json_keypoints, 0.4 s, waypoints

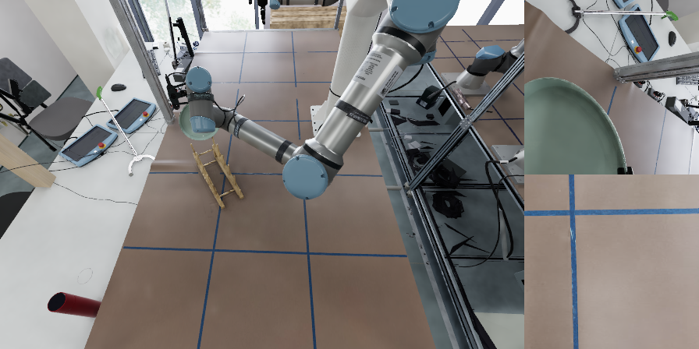R 427 -888 192, -5 -4 -100, -1 -100 4, 88. L 688 279 371, 34 -60 -72, 27 -67 69, 3. Camera 360 1110 1013, 4 -57 -82, -100 -3 -3
{"right": {"points": [434.1, -883.7, 311.9, 427.9, -834.3, 190.2, 427.1, -941.8, 194.2]}, "left": {"points": [646.7, 350.9, 457.6, 691.1, 271.1, 379.0, 684.7, 286.7, 362.9]}}

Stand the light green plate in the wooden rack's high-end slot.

{"left": {"points": [646.3, 394.2, 436.1, 698.3, 307.0, 371.4, 692.1, 317.4, 355.5]}}
